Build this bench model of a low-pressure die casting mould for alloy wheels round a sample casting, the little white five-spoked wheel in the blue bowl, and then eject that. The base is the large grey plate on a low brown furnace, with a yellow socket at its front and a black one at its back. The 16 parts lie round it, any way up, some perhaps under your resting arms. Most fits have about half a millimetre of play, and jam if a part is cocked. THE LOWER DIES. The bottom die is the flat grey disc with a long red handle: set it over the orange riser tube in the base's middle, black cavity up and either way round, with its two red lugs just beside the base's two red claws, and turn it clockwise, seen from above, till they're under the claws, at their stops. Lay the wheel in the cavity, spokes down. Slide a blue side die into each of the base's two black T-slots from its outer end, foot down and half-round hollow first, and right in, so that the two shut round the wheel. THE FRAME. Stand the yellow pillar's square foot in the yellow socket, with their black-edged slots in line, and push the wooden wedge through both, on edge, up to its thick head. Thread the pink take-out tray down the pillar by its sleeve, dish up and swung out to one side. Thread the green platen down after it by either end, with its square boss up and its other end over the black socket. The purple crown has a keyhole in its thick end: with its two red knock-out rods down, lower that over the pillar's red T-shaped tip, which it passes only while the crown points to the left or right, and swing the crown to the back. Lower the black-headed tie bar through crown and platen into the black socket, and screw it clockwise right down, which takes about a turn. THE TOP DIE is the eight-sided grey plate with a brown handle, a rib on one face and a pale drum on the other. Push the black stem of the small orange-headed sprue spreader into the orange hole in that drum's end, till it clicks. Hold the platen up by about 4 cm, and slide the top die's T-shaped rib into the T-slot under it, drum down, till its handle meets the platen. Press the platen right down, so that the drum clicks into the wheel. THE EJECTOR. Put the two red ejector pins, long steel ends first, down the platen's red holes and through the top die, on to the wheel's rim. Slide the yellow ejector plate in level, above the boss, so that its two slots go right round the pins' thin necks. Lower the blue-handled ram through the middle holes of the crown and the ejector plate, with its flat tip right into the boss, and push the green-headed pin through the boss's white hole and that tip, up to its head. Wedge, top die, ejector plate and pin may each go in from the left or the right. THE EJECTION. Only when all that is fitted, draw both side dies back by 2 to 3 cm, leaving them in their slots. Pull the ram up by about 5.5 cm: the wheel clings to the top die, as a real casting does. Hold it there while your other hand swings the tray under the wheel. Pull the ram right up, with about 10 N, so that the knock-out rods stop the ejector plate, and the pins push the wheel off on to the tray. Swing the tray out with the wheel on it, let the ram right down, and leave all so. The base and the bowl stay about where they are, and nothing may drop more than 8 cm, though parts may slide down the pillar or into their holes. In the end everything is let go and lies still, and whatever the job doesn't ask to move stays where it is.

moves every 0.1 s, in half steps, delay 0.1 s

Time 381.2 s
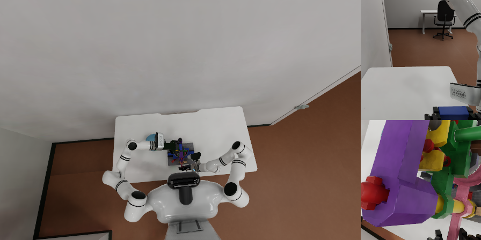C569 R503833276438579505575557533030e589733294 L504777305586550506507500400044e409749254

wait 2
L500494500
L500490500
L500486500
L500486498
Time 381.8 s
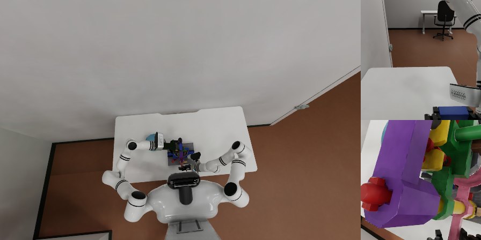C569 R503833276438579505575557534030e589733294 L504775305586550506507499400044e409748254

L500486498
L500486500
L500484500
L502480500
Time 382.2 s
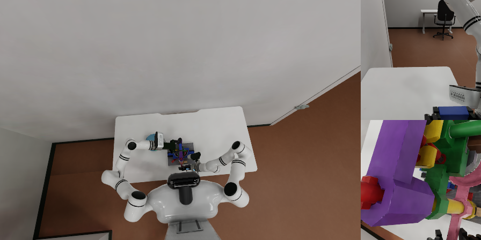C569 R503833276438579505575557534030e589733294 L504774305586550506507499400044e409747255

L500488498
L500496498
hold
hold
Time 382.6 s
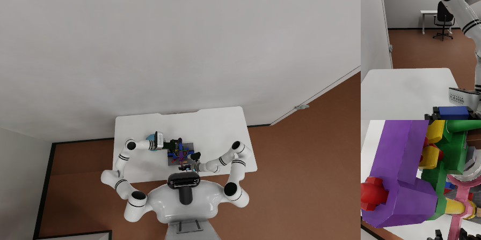C569 R503833276438579505575557534030e589733295 L504772305586550506507500400044e408746255

hold
hold
hold
hold
L500496500
L500496500
L502496500
L502496500
L502496500
L502496500
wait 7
L500496500
L500494500
L500494500
L502494500
L502494500
L502494500
L502494500
L502496500
L502496500
L502496502
L502496502
L502496502
L502496502
L502496502
L502496502
L502496502
L502496502
L502496502
L502496502
R506500501504494498500 L502496502
R512500503510488497500 L502496502
R514498505517482496500 L502496502
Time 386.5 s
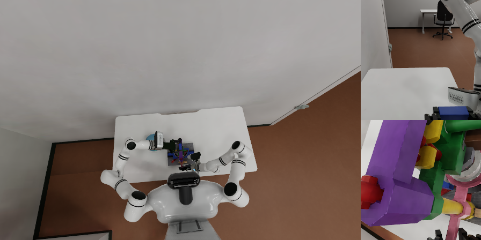C569 R504833276439579505574555539030e588732295 L503772305586551506507499400044e408746256

R516498506520478496500 L502496502
R515498508523474494500 L502496502
R515498508525474494500e468478517 L502496502
R511496509525476494500e466480515 L502496502
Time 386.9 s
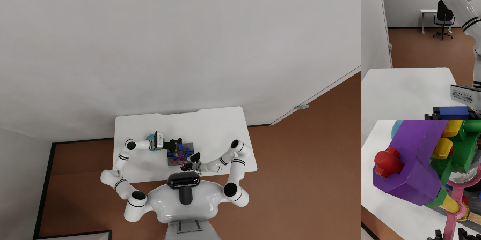C569 R509833278442581508568544559030e586729297 L503772305586551506507499400044e408746256

R508496505525474494500 L502496502
R510498505523474494500 L502496502
R511498507523474494500 L502496502
R509498509523474494500 L502496502
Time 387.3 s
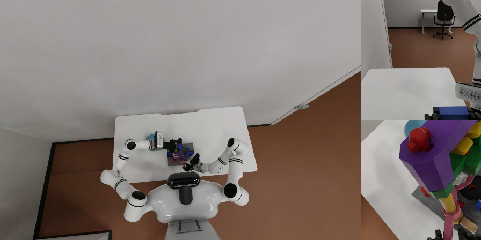C569 R511833280444582511557528577030e581726299 L503772305586551506507499400044e408746256

R507498509523474494500 L502496502
R507498511522474496500 L502496502
R507498511520476496500 L502496502
R507498513523476494500 L502496502
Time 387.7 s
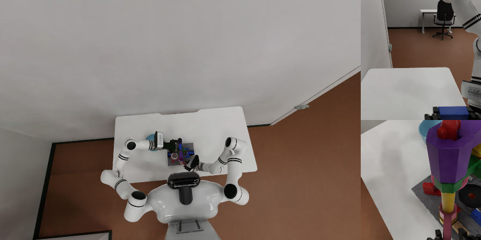C569 R513833282445582514542513590030e577725300 L503772305586551506507499400044e408746256

R505496515523474494500 L502496502
R501496512523474494500 L502496502
R501498514523474494500 L502496502
R499498510523476494500 L502496502
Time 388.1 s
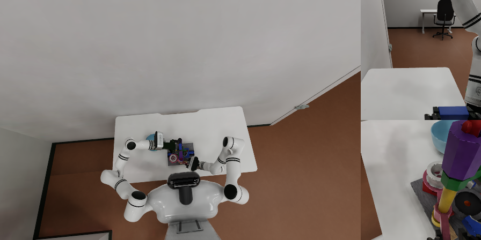C569 R515832286445582518525495597030e573723301 L503772305586551506507499400044e408746256

R501498514523476494500 L502496502
R499498510523474494500 L502496502
R497498512523474494500 L502496502
R495498512523476494500 L502496502
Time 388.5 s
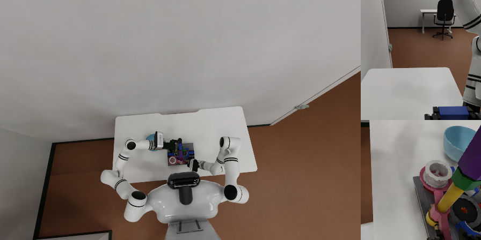C569 R515832289445581522506477597030e568723301 L503772305586551506507499400044e408746256

R495498512523476494500 L502496502
R495500508517480496500e492502499 L502496502
R495500506510486497500e500502500 L502496502
R500500504504494500500 L502496502
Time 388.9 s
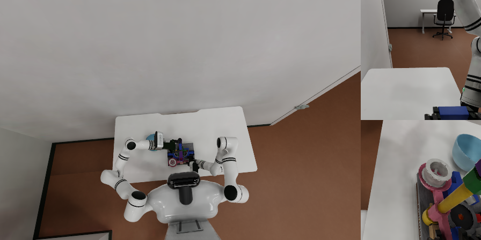C569 R514832290445580525491465593030e566723301 L503772305586551506507499400044e408746256

L502496502
L502496502
L502496502
L502496502
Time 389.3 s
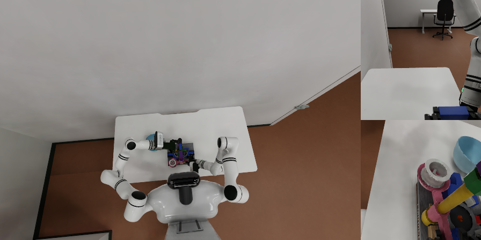C569 R514832291444579525491465593030e567723301 L503772305586551506507499400044e408746255

L502496502
L502496502
L502496502
L502496502
L502496502
L502496502
L502496502
L502496502
L502496502
L502496502
R501500492498504500500 L502512502
R503498486496506502500 L502528502
R514480481 L500544502
R524464482 L494562501
R531454489 L488574499497498510490
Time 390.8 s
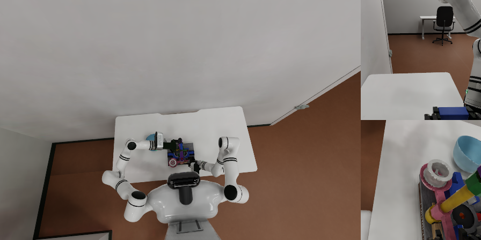C569 R517829288444580524493467594030e568723301 L505772305589546506507500400044e409748254

R527456491 L484578498499498512490
R520466496 L482580496498500516490
R516472498 L480586496496500518490
R514476497 L480588494498502518490
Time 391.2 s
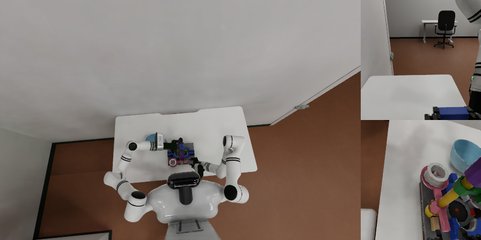C569 R522821286444580524493467594030e573718301 L507776306590544507508500400044e411751252

R510478497 L478586494498500518490
R506484497 L478576494498500516490
R502492500 L480572494498502516490e511516493
L480570494498502516490
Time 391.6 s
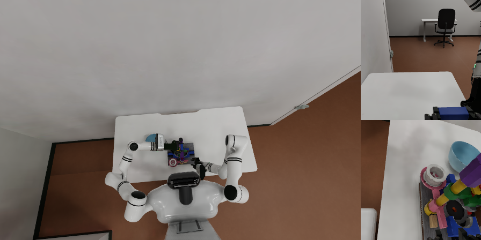C569 R524818285444579525494466594030e575715301 L506781306589544507508500400044e412753251

L480568494498500516490
L480568494498500516490
L482570494498500516490
L482566494498500516490
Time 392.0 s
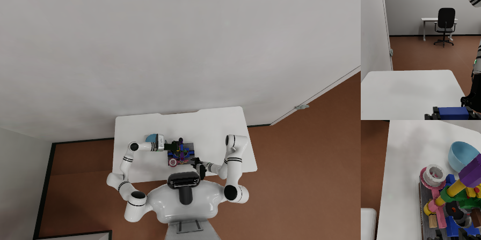C569 R524818285444579525494466594030e575715301 L506784306589545507508500400044e413755251

L482556494499502514490
L482552494499502514490
L485548492499502514490
L485548492499502514490
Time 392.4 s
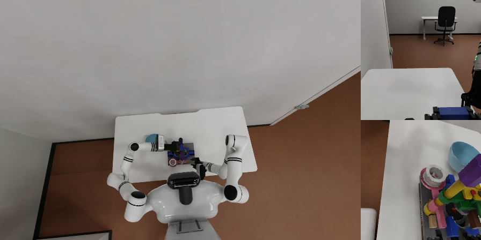C569 R524818285444579525493466594030e575715301 L506785306589545507508500400044e414755251

L485548492499502514490
L485548492499502514490
L485548492499500514490
L485548492499500514490
L485548492499502514490
L484548494499502512490
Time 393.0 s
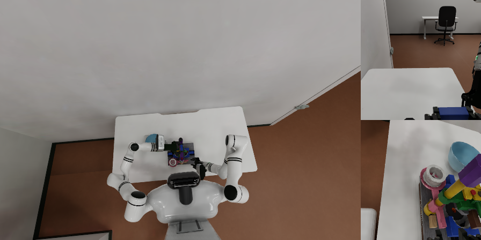C569 R524818285444579525493466594030e575715301 L506785306589545507508500400044e414755250

L485546492499502512490
L487546493499502514490
L486544495499502514490
L484544494499502514490
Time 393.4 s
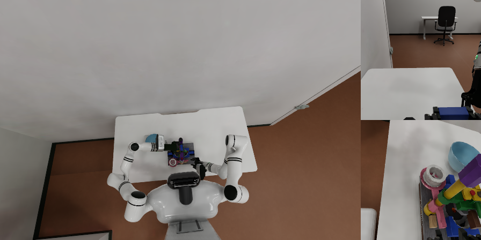C569 R524818285444579525493466594030e575715301 L506786306589545507508500400044e414755251

L485544492499500512490
L485544492499500512490
L485544492499502512490
L485542492499502512490
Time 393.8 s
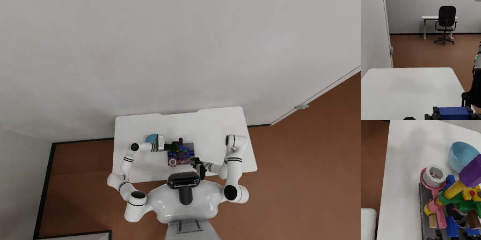C569 R524818285444579525493466594030e575715301 L506786306589545507508500400044e414755250

L487542493499502512490
L488528495499500508490
L490518495497500506490
L494510497
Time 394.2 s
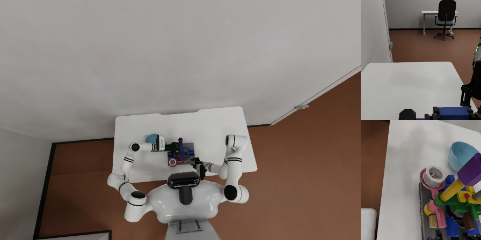C569 R524818285444579525493466594030e575715301 L504790305587549507508500400044e414756250

L496508498
L498506498
L498504498
L498504498
L498504498
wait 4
L498502498500500502514
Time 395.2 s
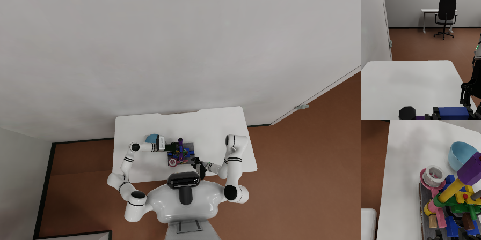C569 R524818285444579525493466594030e575715301 L504791305587550507508499400044e414755250

L498502498500500502512
L500502498500502500510
L508488505
L505490507
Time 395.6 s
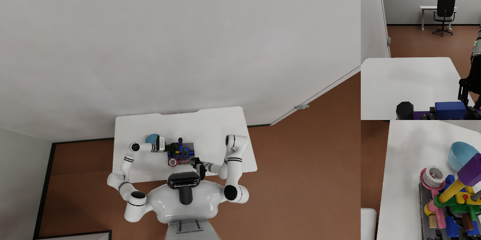C569 R524818285444579525493466594030e575715301 L503792304586551505507499400054e414755250

L504492504
L504494502
L502496502
hold
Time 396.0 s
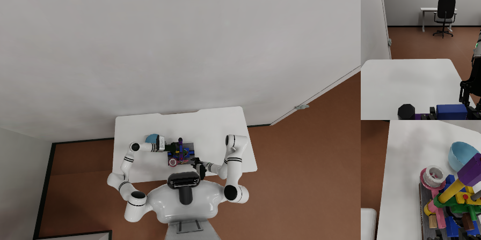C569 R524818285444579525493466594030e575715301 L504792305586551506507499400054e414755251

hold
hold
L488494499
L476486498
L468486499
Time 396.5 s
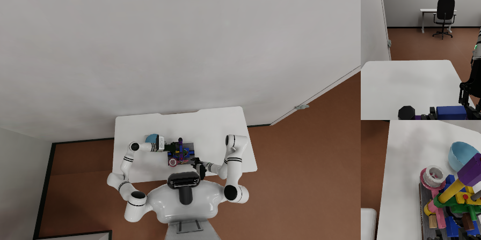C569 R524818285444579525493466594030e575715301 L502790305586550506507499400054e413755251

L472488497
L476492498
L480494498
L484496498
